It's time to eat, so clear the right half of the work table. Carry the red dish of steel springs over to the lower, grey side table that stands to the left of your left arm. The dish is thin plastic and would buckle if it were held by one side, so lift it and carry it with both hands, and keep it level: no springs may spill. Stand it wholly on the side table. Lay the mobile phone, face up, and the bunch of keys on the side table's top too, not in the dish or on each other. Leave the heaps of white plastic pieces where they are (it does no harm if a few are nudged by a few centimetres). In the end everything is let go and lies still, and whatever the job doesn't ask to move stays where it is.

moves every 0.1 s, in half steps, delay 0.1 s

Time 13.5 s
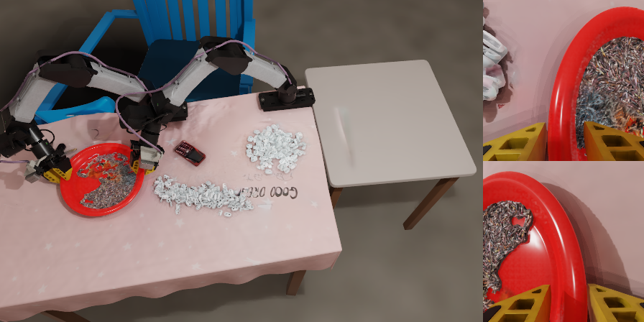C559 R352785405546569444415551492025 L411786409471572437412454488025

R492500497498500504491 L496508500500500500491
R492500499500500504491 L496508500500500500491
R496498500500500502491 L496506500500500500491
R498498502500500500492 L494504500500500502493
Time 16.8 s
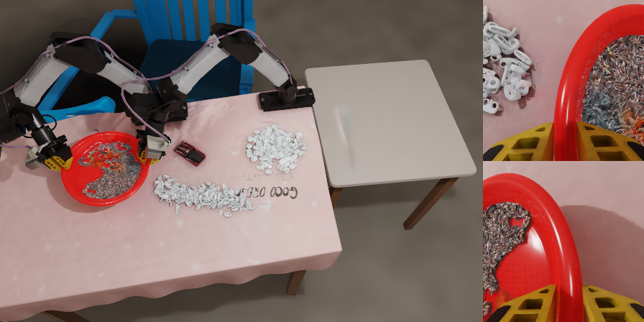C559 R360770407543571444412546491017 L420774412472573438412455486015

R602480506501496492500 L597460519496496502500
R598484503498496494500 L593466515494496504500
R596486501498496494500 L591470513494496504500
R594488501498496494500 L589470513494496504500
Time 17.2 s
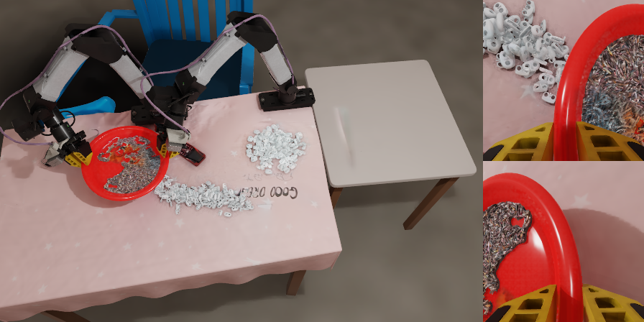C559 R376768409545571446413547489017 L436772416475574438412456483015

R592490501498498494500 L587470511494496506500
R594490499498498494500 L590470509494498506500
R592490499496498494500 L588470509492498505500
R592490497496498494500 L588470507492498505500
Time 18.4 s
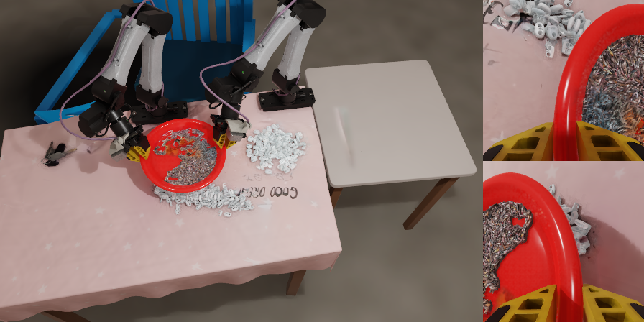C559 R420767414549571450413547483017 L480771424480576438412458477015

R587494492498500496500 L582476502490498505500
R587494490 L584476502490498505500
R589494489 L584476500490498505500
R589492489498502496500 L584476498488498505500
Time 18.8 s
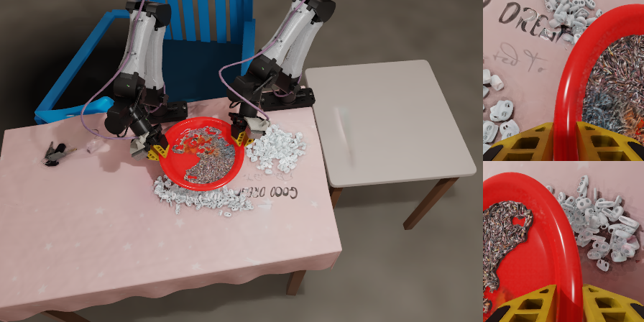C559 R433768415549572451414547482017 L493771426480576438413458476015

R587492488 L582474498487498507500
R587492486496502496500 L583474496485498507500
R587492486496504496500 L583474496486500505500
R587492484496504496500 L583476496486500503500
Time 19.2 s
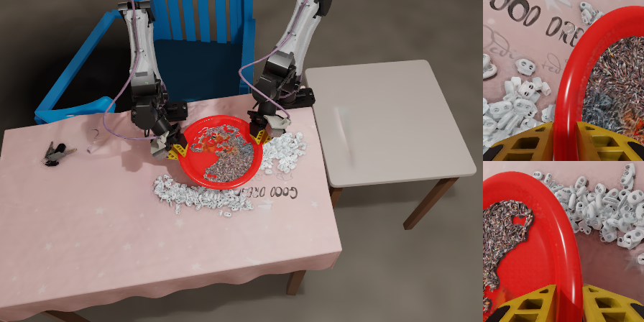C559 R450768416551572453414548481017 L509771428480577439414456473015

R587492484 L583478496486502501500
R590494483496502498500 L582482498486502499500
R590490481494502500500 L580482498484504499500
R590484477492502501500 L580480498484504497500
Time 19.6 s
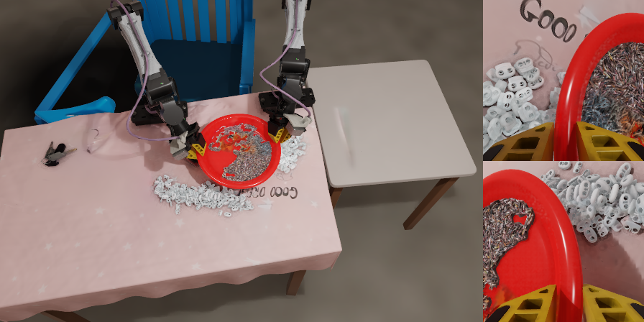C559 R464769418552573455415549480017 L524771429480577439417454469015

R592480477490502501500 L582478498482506495500
R592482477490502499500 L580476498482508493500
R592484477490504499500 L583472496481508491500
R594482477490504497500 L585468494481508489500
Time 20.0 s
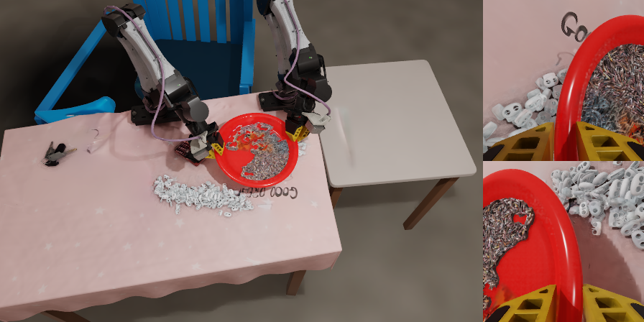C559 R476769418552573456415548478017 L536772431480576438419452466015

R598478475490502497500 L587464492481508487500
R598478477490502495500 L587464496481508487500
R600480479490500495500 L588466503481506485500
R600482483490500495500 L588468507483504485500
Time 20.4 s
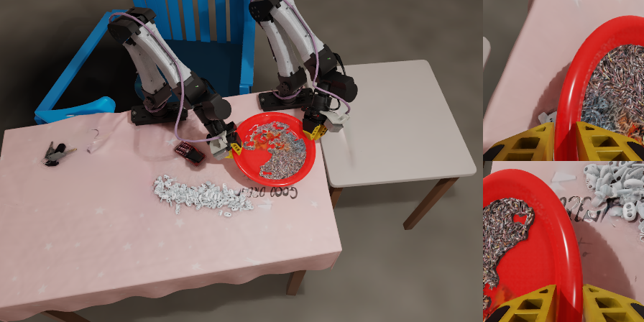C559 R492769418553574458415547476017 L551772433480576437421450464015

R601484486490498497500 L587470511485504483500
R601484488492498495500 L587470513485502483500
R601486488492498495500 L587472517485502483500
R601488493492496495500 L584472524487500483500
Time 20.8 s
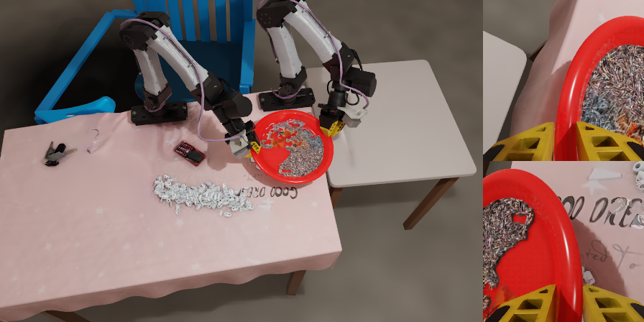C559 R507768419555573460416547472017 L565772436483575436423449461014

R600488497492494495500 L584474530487500483500
R600488499492494497500 L580474534489498483500
R598488501492492497500 L577474540489496485500
R598490505494490498500 L575474544489496485500
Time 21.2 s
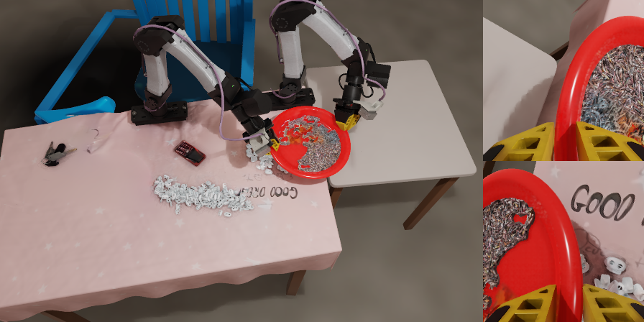C559 R521768422557573463418547467017 L578771442487574434425449457014

R596490507494490498500 L571476547491494485500
R594492509494488498500 L566476553491492485500
R593492513494488498500 L562476557493492485500
R591494515492486495500 L560476561493490487500
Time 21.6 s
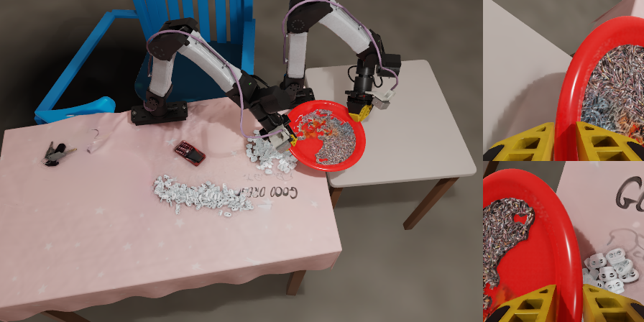C559 R535767426560573468421547460017 L590771451494574433428450452014

R591494517492486495500 L558478562493488487500
R589494519492484495500 L553478566493488487500
R589494519492482495500 L551478568493486487500
R589496523492482495500 L549480570495486488500
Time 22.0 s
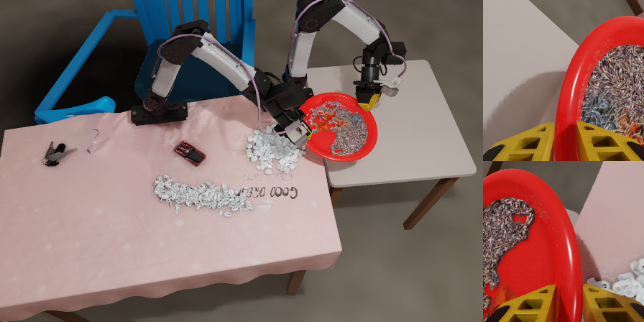C559 R547767432563573474426547453017 L599771463501574433433450445014

R588498525494482496500 L547482570495486488500
R588502525494482496500 L545484572495486488500
R588506529494482496500 L541490573495484488500
R588510531494480496500 L539494575497484490500
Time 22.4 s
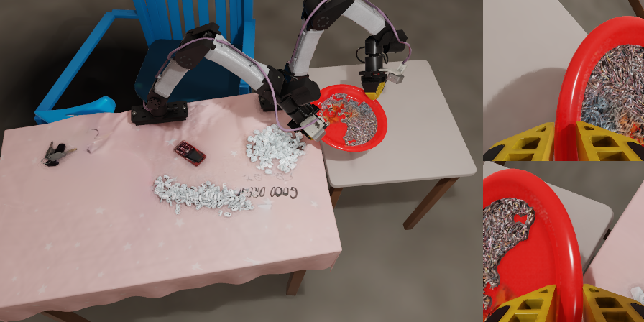C559 R558768439565573482431547445017 L607772475509574433439451438014

R586512530494482494500 L537496573497484490500
R586520532494482494500 L535502573497484490500
R584524534494482494500 L531506572497484490500
R584528534494480494500 L531510572497484490500
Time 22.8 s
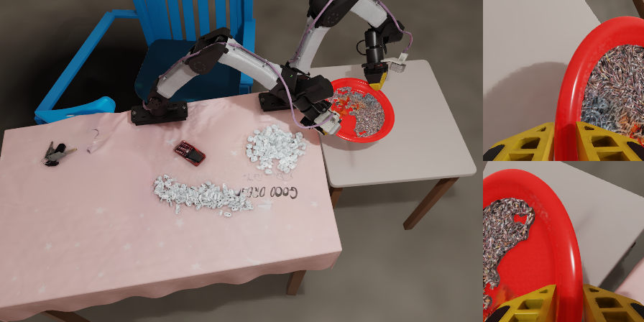C559 R569771447567574490438547437017 L613775488517573434446451432014

R582536534495482492500 L529516570499484490500
R580540534495482492500 L527522568499484490500
R578544534495482492500 L525524566499484490500
R574552532495484492500 L524534560499486492500
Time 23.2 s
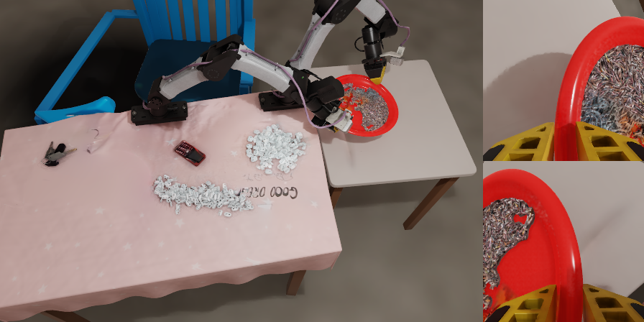C559 R578778454567574498445547431017 L617782501524573436454451426014

R570560529495486490500 L522542554499488492500
R564564525495488490500 L521546546499488492500
R557566518495490490500 L515548535499490492500
R547560512495492488500 L514540527499494490500
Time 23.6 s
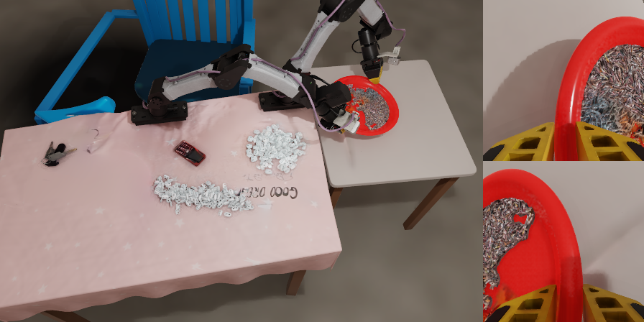C559 R585788460566575504451547427017 L620792510529573439459451423014

R542550507495494488500 L513532519499496492500
R540540503493496485500 L511522513499496492500
R538528499493498485500 L511508509499496490500
R534522499493498485500 L510500507499498490500
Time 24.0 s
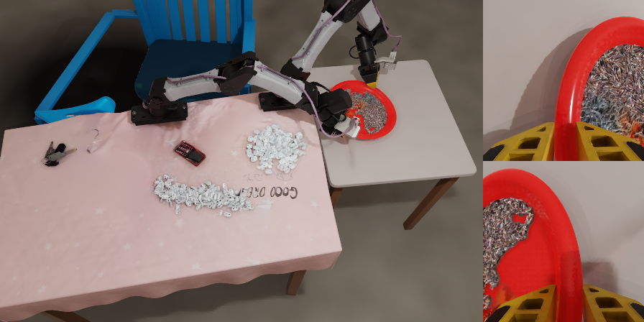C559 R587797462565576505452547426017 L621801513530574440462452421014

R532518496493498485500 L508500503497498492500
R530520496493498485500 L506502502497498492500
R531522494493498485500 L506504500497498492500
R526522496495500488500 L504504500498500494500
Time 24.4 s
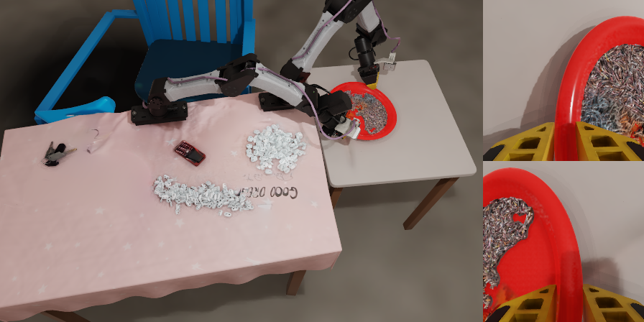C559 R588799463566575506453547425017 L621803513532573440461452421014

R524526496495500490500 L502506500
R522528496495500490500 L500510502
R522528496495500490500 L498510502
R520528496495500492500 L496510502
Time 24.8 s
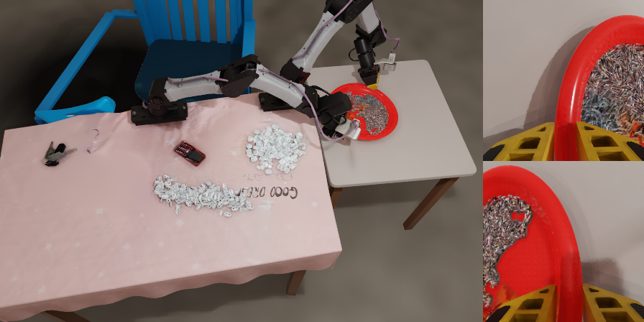C559 R589800462567574506454547425017 L622804513534571438461451422014

R518526495495500492500 L496510502
R518526495495500492500 L494508502
R518526495496500494500 L494508502
R516526495496500494500 L494508502
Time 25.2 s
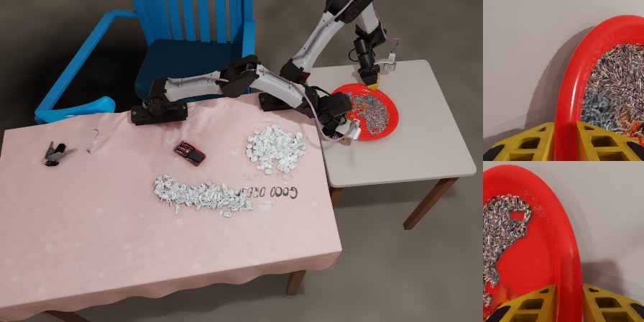C559 R589801462568573506455548425017 L623804513535570438460451422014

R514522497496500494500 L492508501
R508516497 L488508499
R504514496 L486508497502500506500
R502510496 L484510497502500506500
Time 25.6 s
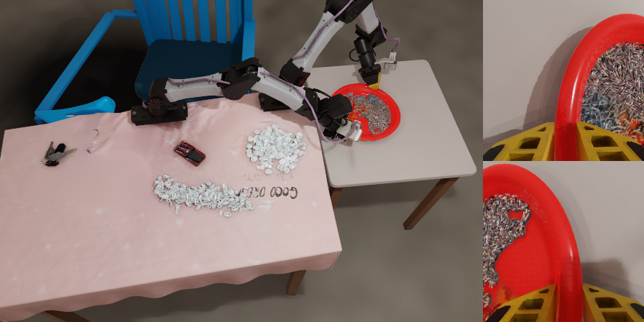C559 R591802463570571506457549424017 L624804514537570439459453422014

R500510496 L484508497502500506500
R498508496 L484508497502500506500
R498508496 L484508495502500506500
R496508498 L484508495502500506500
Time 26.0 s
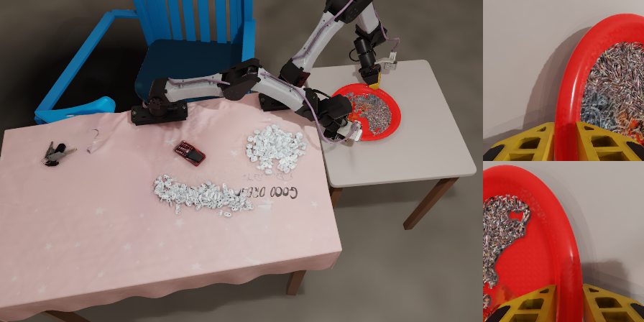C559 R592803462570571506457549424017 L624804514537570439459453422014

R496508498 L484508495502500506500
R496508498498502502522 L484508495502500506524
R496508498498502502522 L484510495502500506524
R498502500502504502514 L484506493500500506514
R496496498506504502500 L489496487494500506500
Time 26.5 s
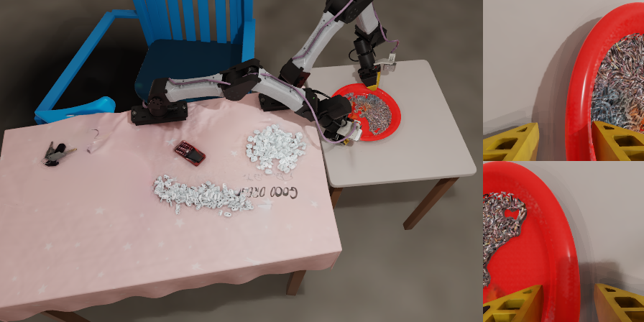C559 R592804462570571504458546422037 L623806515536573442459456420037

R496496498508504503500 L495490488492500501500
R496496500508504503500 L497488490492500501500
R494490500508502503500 L496482494492500501500
R494484500506502502500 L498476498492500499500
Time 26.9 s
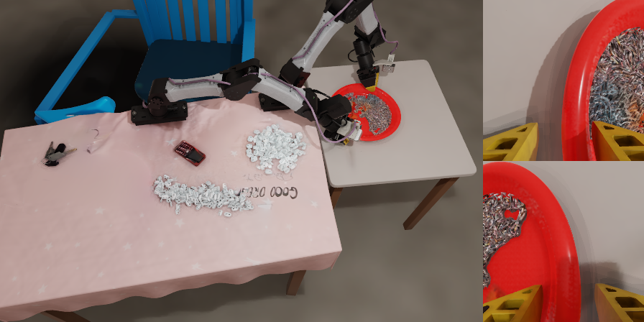C559 R592804462570571503457546422038 L622807514534574442460455420037

R488462499 L501460510494500498500
R484444499 L506442523496500494500
R482416497 L510418527499502492500
R488388493 L512400523501502492500
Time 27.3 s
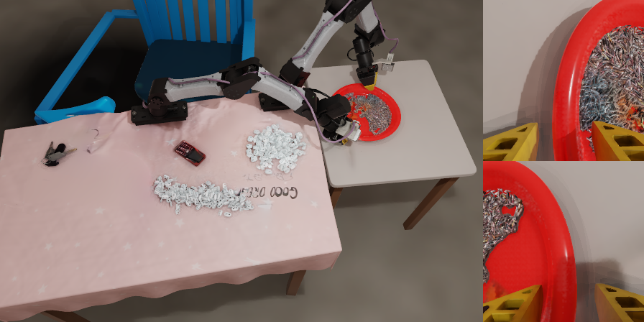C559 R590804462569572503456546423038 L620805514532573440462452421037

R497360486502500494500 L514384505501508490500
R505336480501502488500 L513382489503510492500
R513348483499500482500 L507412486500510494540
R514340477499502480500 L506420470500514496540
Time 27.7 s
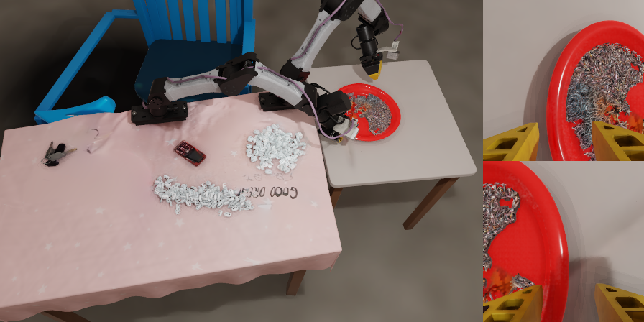C559 R585798461563578503451542424038 L622791517532573440460453421046

R510338473497502482500 L507422456500520496521
R510358477497500484500 L509434463502516494500
R507354466495502482500 L509432457505520492500
R501346458493504481500 L508434450507524492500
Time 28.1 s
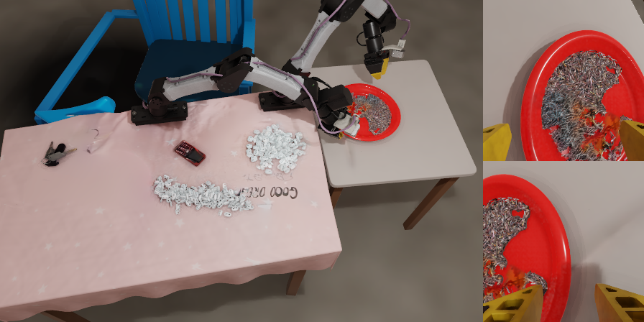C559 R584790458562579502449542425038 L622784511526573437454452425077

R503356464494502479500 L507446462507520492500
R493360453491504481500 L506454450509526493500
R484372445489504483500 L502460444509528493500
R467390433487506487500 L501464434509534491500
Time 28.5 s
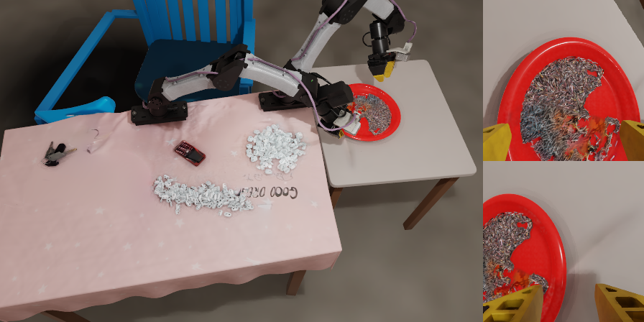C559 R582782454562578500448542426038 L623780504520573435447452430077

R460400423487508489500 L502466426511536489500
R458406421485508487500 L498468426511536489500
R462406421485508485500 L495472427511536489500
R461408425483506485500 L487476427509536489500
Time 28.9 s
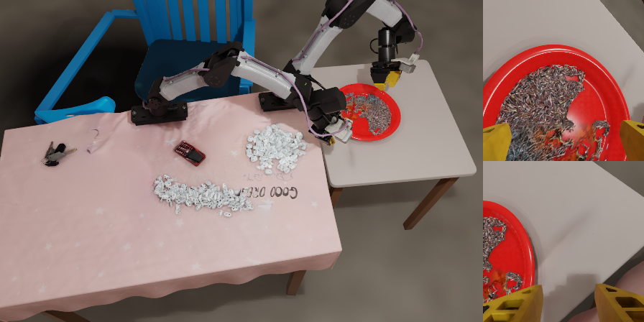C559 R572779442557582494441536428038 L622779490508575434433455441077

R465404425483506483500 L483478427509536491500
R465404427483506483500 L477480426507536490500
R463404427483506481500 L475480428507536490500
R461406429483506483500 L469482428507536490500
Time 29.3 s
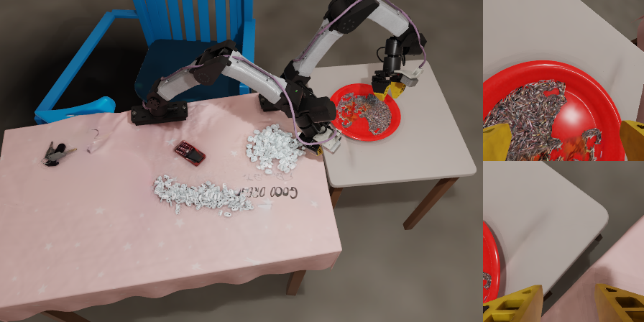C559 R561779432553584488436531430038 L620778477497577436422458453077

R459408431483506483500 L467480427507536490500
R459410431481506483500 L465480427507534488500
R455412432481504485500 L463480429505534488500
R453414434483504485500 L463482431505534488500
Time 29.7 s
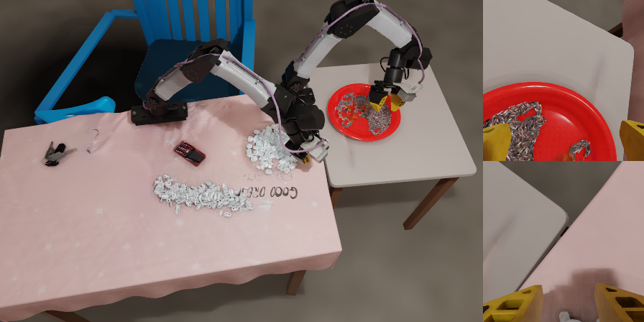C559 R550778422549586483431526433038 L615778464486578439414460468077

R455416434483504485500 L467482433505536486500
R451418436483506485500 L463484433505536486500
R448420440483504487500 L459484433503536486500
R448422442483504487500 L457484435503534486500
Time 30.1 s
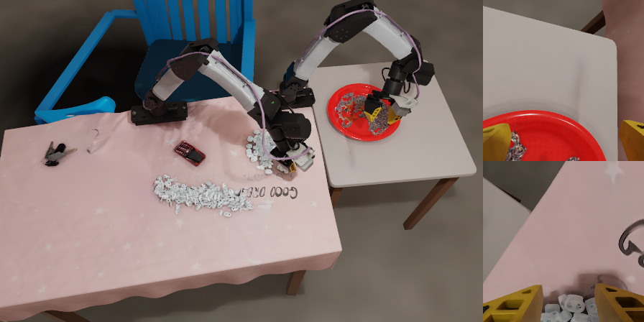C559 R538777414545587479427523436038 L608778452476580444409462484077

R446422442483504487500 L457482437503534484500
R444424442483504489500 L456484439501534484500
R444426444483504489500 L454482438501534484500
R442428448483504489500 L452484440499534484500
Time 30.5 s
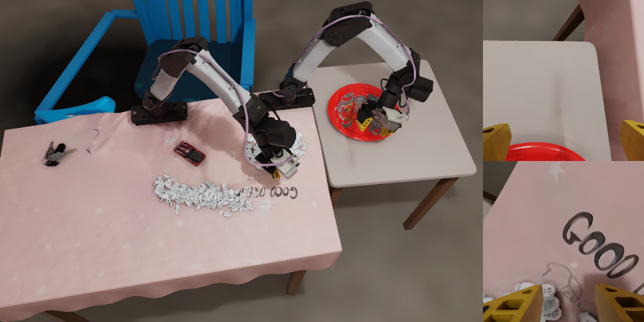C559 R526776406541588476423519439038 L599777441468581451407464501077

R437432451483504491500 L448484440499534484500
R437434453483504491500 L448484442499534484500
R437434451483504491500 L448484444499534484500
R435434453482504493500 L446484446497534484500
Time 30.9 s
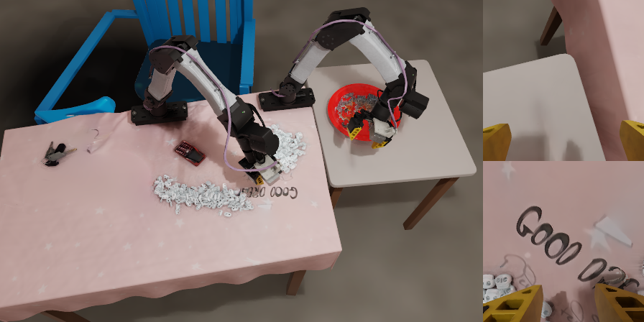C559 R513775400537589473420516443038 L589777431462583459407467519077

R435436455482504493500 L444486448497534486500
R433438459484504493540 L439484451497534486500
R429442463486502495540 L439484451495534486500
R426444466486502495537 L437484453495534484500
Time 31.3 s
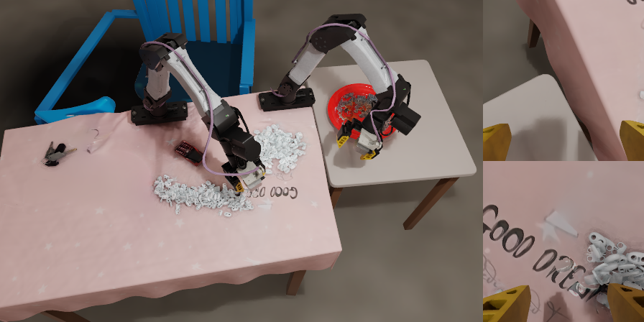C559 R501774395534589470417513446056 L580777423458584466411469534077

R426446470486502495517 L435484455493534483500
R426448476488502495509 L435484457493534485500
R428448477488500497500 L435484459493532485500
R428448477488500497500 L433484461493532485500
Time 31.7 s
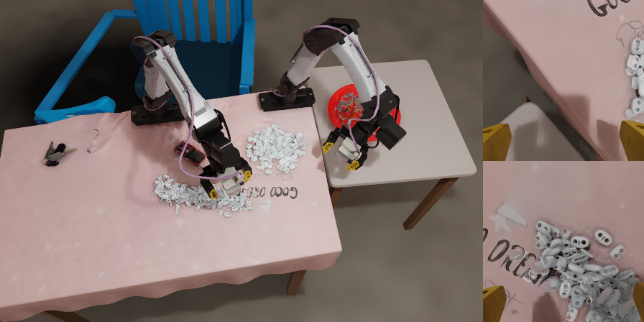C559 R487773391529590467413510451093 L567777416455586474418473551077

R427450481488500497500 L431482463491532485500
R427452485490500495500 L430480465491532487500
R427454487490500495500 L430482467491532487500
R427454489490500495500 L430482469491532487500
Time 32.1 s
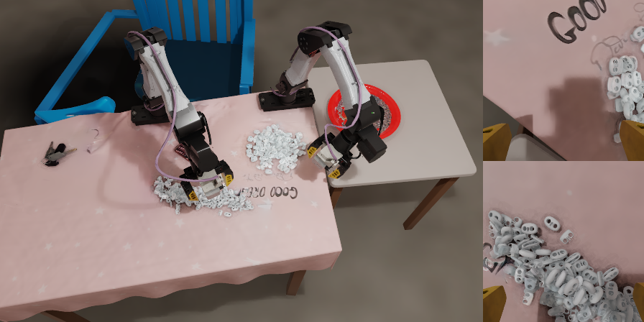C559 R470772388523591465410506456093 L552776410454587484430476567077

R428456491490498497500 L430480467489532487500
R428458493490498497500 L428478469489532487500
R426458494490498497500 L428476467487530489500
R426460496490498497500 L428476467487530489500
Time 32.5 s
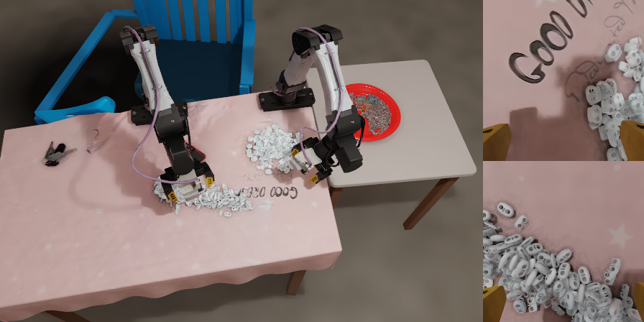C559 R458771387519592465408504460093 L540777407454589492442477578077

R426458498490498497500 L428478471487530489500
R428460499490498497500 L426480472487530489500
R428460501490498497500 L426482476487530491500
R428462503492498497500 L425484480487530491500
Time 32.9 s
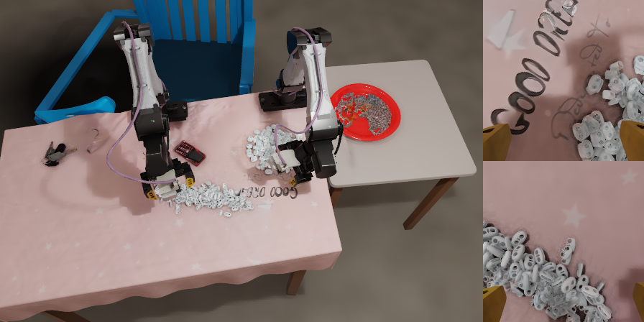C559 R441771387514593466406502466093 L524775405457590499459482590077

R427462507492498497500 L425484482486530493500
R427462507490498497500 L423486484488532493500
R427462511490498497500 L421488486488532493500
R429464511490498497500 L421492490488532493500
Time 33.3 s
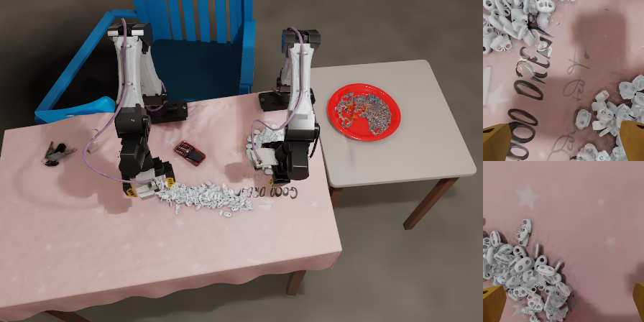C559 R426771388511594468404501471093 L510774405459591503476486596077

R431464511490496499500 L422494498490532493500
R431466513492496499500 L424492502488532493500
R431464517492496499500 L424490502488534493500
R429462517490498499500 L423490506488534493500
